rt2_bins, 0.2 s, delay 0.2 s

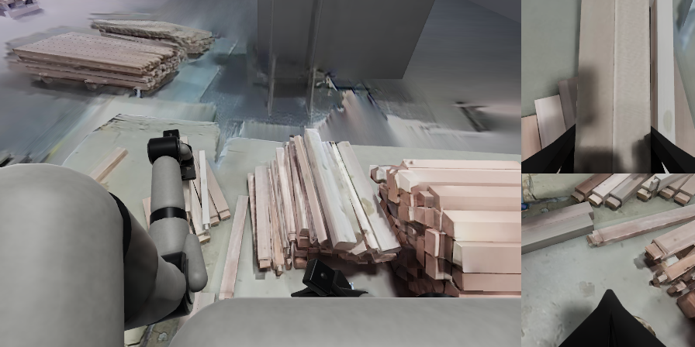R 243 -15 147, 34 74 -58, 91 -41 1, 0. L 612 301 116, 54 13 -83, 22 -98 -1, 50. Base. Camera 62 61 681, 70 0 -71, 0 -100 1

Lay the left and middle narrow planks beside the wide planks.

0 128 128 128 128 128 128 255 107 122 127 129 128 121 227 128 128 128
